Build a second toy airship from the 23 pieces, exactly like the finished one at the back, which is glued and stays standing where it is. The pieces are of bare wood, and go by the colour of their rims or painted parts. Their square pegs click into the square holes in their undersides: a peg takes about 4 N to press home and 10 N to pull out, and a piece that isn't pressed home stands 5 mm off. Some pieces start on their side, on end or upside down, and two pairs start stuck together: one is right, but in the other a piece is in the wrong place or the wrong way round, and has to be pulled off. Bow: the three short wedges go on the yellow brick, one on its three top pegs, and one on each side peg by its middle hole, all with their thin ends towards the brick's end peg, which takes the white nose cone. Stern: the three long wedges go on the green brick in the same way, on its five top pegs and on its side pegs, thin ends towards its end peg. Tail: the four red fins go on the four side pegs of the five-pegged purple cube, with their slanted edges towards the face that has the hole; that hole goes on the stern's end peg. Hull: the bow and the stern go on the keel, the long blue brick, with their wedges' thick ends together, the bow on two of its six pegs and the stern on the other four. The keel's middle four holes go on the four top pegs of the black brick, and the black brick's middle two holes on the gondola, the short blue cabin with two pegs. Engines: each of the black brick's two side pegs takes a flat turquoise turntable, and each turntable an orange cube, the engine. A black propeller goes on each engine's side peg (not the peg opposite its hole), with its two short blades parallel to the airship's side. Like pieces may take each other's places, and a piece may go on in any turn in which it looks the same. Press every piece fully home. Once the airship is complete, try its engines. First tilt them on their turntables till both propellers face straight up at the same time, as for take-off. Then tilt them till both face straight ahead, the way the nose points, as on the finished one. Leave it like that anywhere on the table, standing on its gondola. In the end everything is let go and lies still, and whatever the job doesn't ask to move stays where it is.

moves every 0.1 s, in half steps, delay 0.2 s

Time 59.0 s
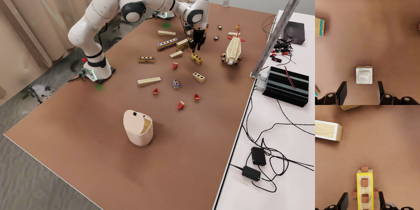C551 R569692533501600500585499553049e464584488 L569697627500600501429500430050e536545698

L502570494
L502570494
L503560492
L504550491
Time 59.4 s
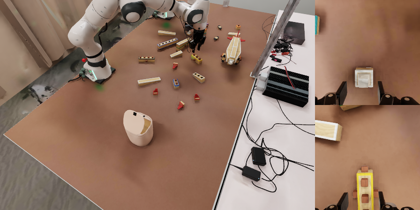C551 R569692533501600500585499553049e464584488 L568702627500600501428500430050e538547694

L506536489
L507526488
L507520488
L506516485
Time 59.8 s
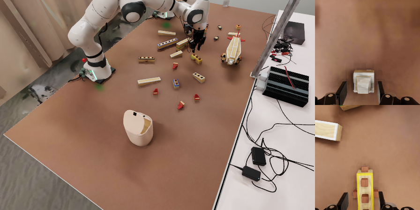C551 R569692533501600500585499553049e464584488 L568707628500600501429501430050e540549690

L504516488
L504514491
L502510494
L500504497
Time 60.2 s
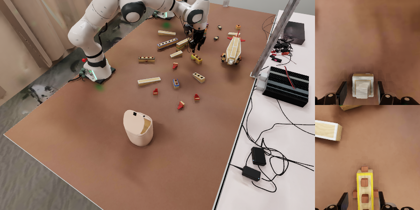C551 R569692533501600500585499553049e464584488 L569709627500600500429500430050e540550688

hold
L499496502
L499494502
L499494502
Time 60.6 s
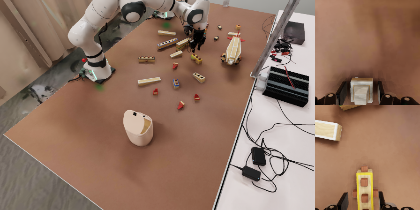C551 R569692533501600500585499553049e464584488 L569710626500600500429500430050e541551687

L499494502
L499494502
L499494502
L499494502
L499494502
L499494502
L499494502
L498496503
L496498505
L496500505
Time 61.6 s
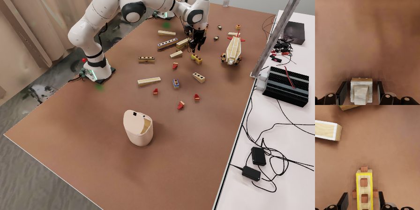C551 R569692533501600500585499553049e465584488 L569710626500600500429500429050e541551687

L495500506
L497500508
L497500508
L496500505
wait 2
